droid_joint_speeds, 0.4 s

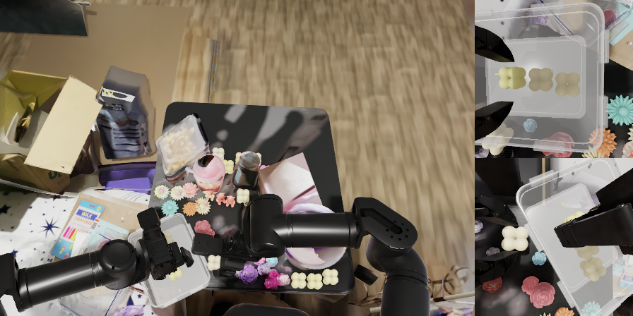R joints -86 -16 94 -107 -85 66 -4, 317 104 31, -1 36 -93, 100 0 -1, 45. L joints 76 104 57 -140 165 -3 71, 290 225 49, 1 -5 -100, 47 -88 5, 65. Camera 59 42 1137, 49 2 -87, 5 -100 1

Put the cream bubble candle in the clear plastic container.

[-0.05, -0.32, 0.01, -0.26, 0.29, -0.24, 0.36, 0.70, -0.09, -0.33, 0.06, -0.03, 0.02, 0.41, -0.23, 0.31]
